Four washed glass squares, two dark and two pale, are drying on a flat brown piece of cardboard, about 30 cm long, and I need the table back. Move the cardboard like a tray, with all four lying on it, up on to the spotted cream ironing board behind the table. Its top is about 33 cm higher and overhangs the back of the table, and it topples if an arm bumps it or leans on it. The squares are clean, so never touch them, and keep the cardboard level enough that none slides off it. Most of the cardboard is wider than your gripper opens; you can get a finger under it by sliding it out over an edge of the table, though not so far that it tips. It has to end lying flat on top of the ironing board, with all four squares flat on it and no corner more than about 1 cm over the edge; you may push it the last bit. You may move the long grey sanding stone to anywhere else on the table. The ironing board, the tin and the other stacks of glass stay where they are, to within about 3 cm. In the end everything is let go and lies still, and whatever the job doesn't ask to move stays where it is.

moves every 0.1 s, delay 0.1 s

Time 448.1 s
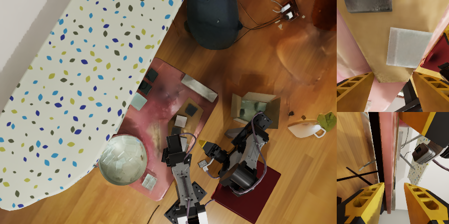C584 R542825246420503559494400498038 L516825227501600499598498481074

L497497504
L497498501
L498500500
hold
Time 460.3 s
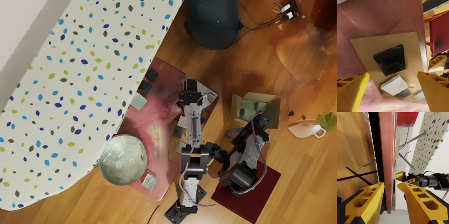C584 R542825246420504559495400498038 L534823276510598484557481420094

L502502497
L502502497
L502502497
L502502497
L502502497
L502502497
L502502497
L502502497
L502502497
L504502495
L506502494
L508502492498498499500
L509502491498498499500
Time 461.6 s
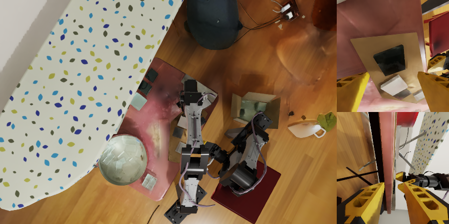C584 R542825246420504559495400498038 L535823275510598483557480420094

L509502491498497499500
L508502492499497499500
L508502493499497499500
L507502493499497499500
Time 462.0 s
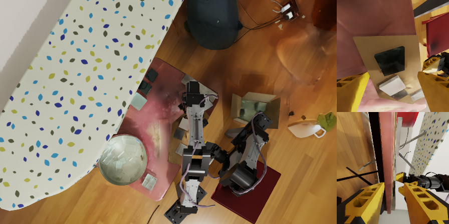C584 R542825246420504559495400498038 L537823273511598482559479422094

L506502495
L504502497
L502502498
L502502498
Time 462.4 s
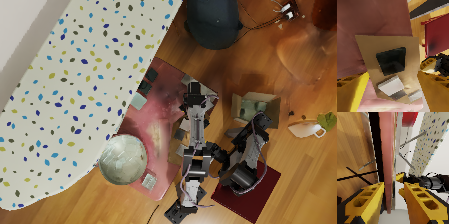C584 R542825246420504559495400498038 L538823272512598482561479423094

L502502499
L502502499
L502502499
L502502499
L501502499
L501502499
L501502499
L502502499
L502502499
L503502497
L505502495
L507502493499499499500
L508502492
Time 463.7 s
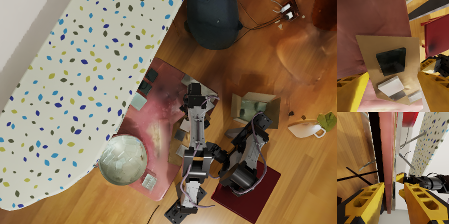C584 R542825246420504559495400498038 L539823271512598482561478424094

L508501492499498499500
L508502492499497499500
L506502494
L506502494
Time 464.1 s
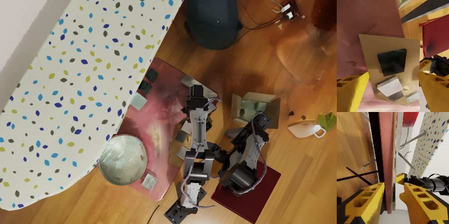C584 R542825246420504559495400498038 L541823269513597481562478425094

L506502493499498499500
L506501494
L506502494
L506501494500498499500
